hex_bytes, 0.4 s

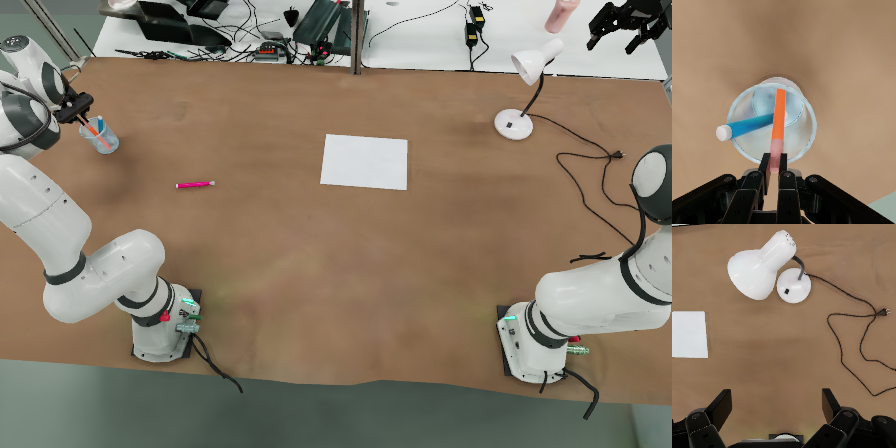R 629 662 743, -7 100 -1, 100 6 -6, 88. L -868 1056 869, -12 99 10, -63 0 -78, 13. Camera 1169, -1 91 41, 100 1 0

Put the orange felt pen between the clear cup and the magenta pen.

80080080080080080000A7F27FC7AC800800800F7A
